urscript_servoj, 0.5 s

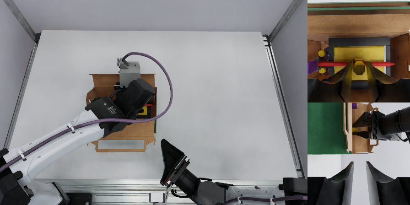R joints 81 75 6 69 32 -89, 161 -39 185, 64 77 0, 2 -1 100, 24. L joints -48 92 74 -35 -35 -36, 321 69 169, 74 1 -67, 1 -100 -1, 20. Camera 1 -7 860, 42 0 -91, 1 -100 0
servoj([1.4206, 1.3028, 0.1066, 1.2004, 0.5512, -1.5585]) # right
rq_move(188) # right
servoj([-0.8402, 1.6032, 1.2877, -0.6146, -0.6130, -0.6286]) # left
rq_move(200) # left

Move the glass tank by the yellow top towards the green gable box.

servoj([-0.8420, 1.6191, 1.1951, -0.5272, -0.6034, -0.6272]) # left
rq_move(255) # left
